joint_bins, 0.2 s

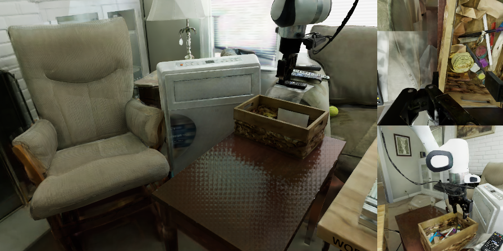R joints -25 25 -3 -129 6 156 -39, 482 -256 209, 3 0 -100, -12 99 0, 60. Camera 38 683 541, 65 -60 -46, -70 -72 -6

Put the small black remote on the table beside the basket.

115 143 129 159 128 112 110 198
